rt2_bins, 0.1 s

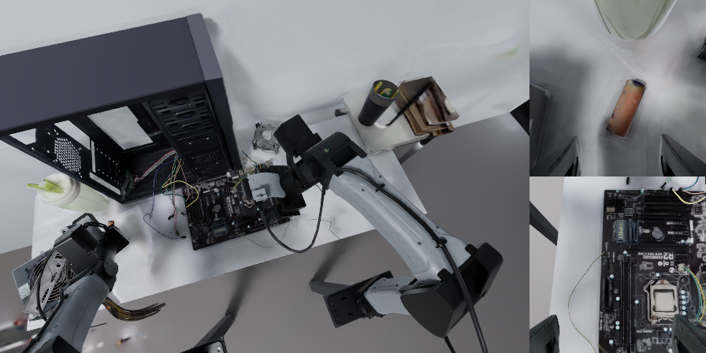R 299 -63 203, 1 59 -81, 100 -1 0, 72. L 396 390 40, 59 27 -76, 41 -91 -1, 50. Camera 149 -10 771, 35 -12 -93, -33 -95 0

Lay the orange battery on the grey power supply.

0 128 128 128 128 128 128 67 128 128 128 128 128 128 127
